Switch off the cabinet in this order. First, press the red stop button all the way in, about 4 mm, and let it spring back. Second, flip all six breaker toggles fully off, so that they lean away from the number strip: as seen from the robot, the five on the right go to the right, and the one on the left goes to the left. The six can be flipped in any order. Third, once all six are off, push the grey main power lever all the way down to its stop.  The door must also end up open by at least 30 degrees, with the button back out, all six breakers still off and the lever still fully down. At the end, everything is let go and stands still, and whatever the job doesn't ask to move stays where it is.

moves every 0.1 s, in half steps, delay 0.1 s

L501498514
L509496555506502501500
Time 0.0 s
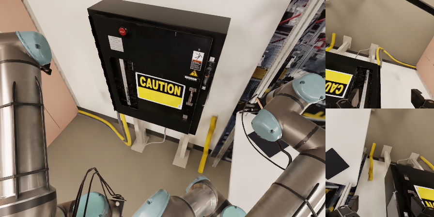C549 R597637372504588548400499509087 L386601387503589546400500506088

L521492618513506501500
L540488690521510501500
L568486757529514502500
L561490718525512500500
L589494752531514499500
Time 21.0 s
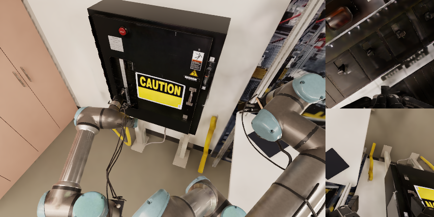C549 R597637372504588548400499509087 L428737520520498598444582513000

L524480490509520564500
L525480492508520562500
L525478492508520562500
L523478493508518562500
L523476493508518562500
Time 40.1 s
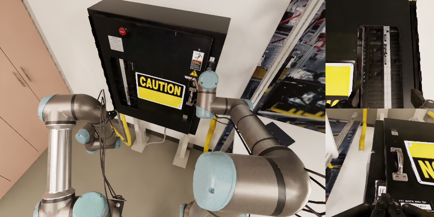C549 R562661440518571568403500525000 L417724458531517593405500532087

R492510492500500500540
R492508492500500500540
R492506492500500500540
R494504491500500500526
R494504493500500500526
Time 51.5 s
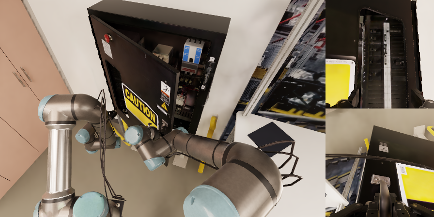C549 R502705389536576554417500555020 L417724458531517593405500532087

R458502471500508500490
R459502473500508500490
R468502479500506502490
R469502481
R471502482500506502490
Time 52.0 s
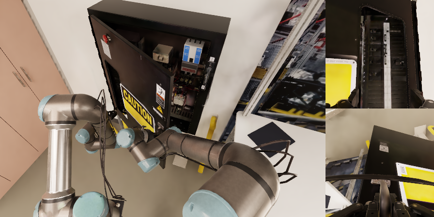C549 R497705385538576552419500558020 L417724458531517593405500532087

R471502482
R472502484
R472502484500506500490
R474502485
R476502487
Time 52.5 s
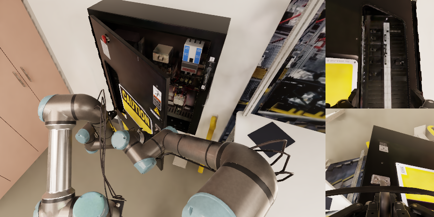C549 R494705382539576552420500560020 L417724458531517593405500532087

R479502488500504500490
R481502490
R482502492500504500490
R484502493
R484502493
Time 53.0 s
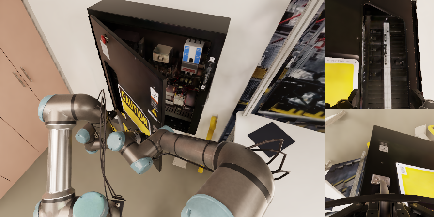C549 R490705380540576551422500562020 L417724458531517593405500532087

R487502495
R487502495500502502490
R489502496
R489502496
R489502496
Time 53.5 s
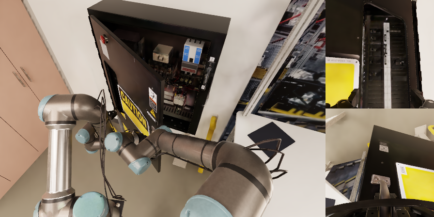C549 R489705378541576550422500563020 L417724458531517593405500532087

R489502496499502502490
R489502496
R489502496
R491502498
R491502498500502500490
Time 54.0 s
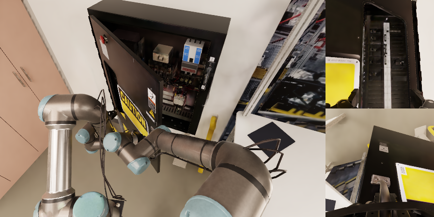C549 R488705378541577550423500563020 L417724458531517593405500532087

R491502498
R491502498
R491502498
R494502499
R494502499
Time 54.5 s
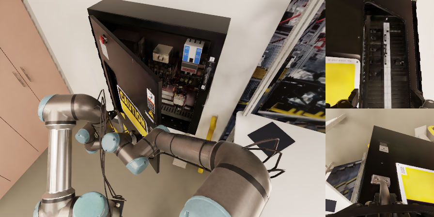C549 R487705377541577549423500564020 L417724458531517593405500532087

R496502501
R496502501
hold
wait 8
R499502502500502502540
R499500502500502502540
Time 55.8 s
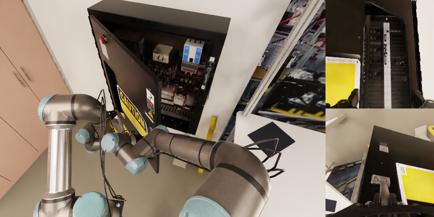C549 R486705377542576549423501564020 L417724458531517593405500532087

R496500501500502502540
R496500501500502502540
R498496499500500500540
R495492495500500500528
R491484490500500500515
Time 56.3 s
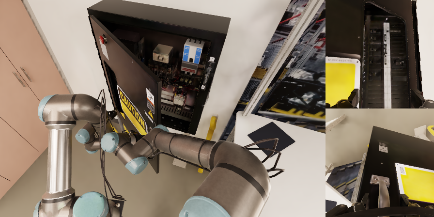C549 R486705377541577549424500564058 L417724458531517593405500532087

R486474485500500500510
R483466481
R486470483
R483468481
R483468481
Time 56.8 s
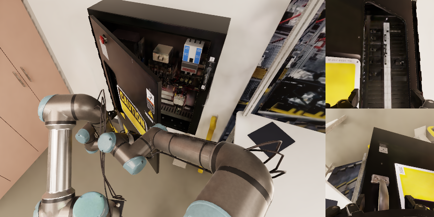C549 R484702375541577549424500564070 L417724458531517593405500532087

R481464480
R481462478
R481460478
R486468483
R489478488
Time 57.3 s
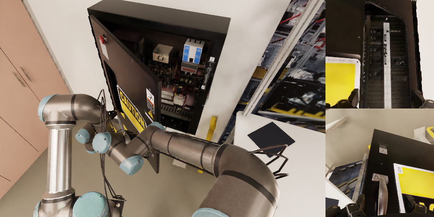C549 R481697371542577549424500564070 L417724458531517593405500532087

R494486493
R497492497
R498494499
R500496500
hold
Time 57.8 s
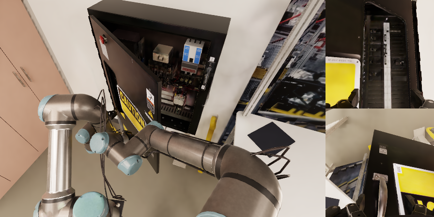C549 R480695370542577549424500564070 L417724458531517593405500532087

hold
hold
hold
hold
hold
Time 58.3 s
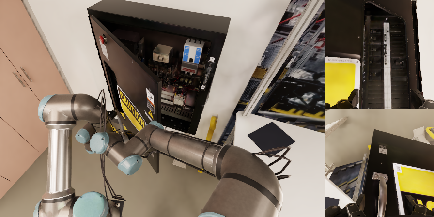C549 R480695370541577549424500564070 L417724458531517593405500532087

hold
hold
hold
hold
hold
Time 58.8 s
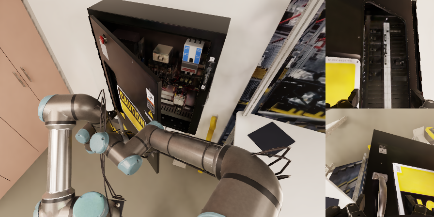C549 R480695370541577549424500564070 L417724458531517593405500532087

hold
hold
hold
hold
hold
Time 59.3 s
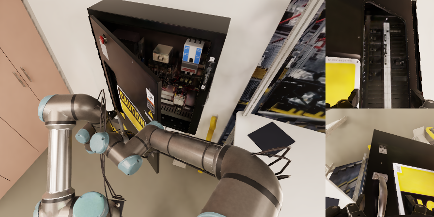C549 R480695370541577549424500564070 L417724458531517593405500532087

done
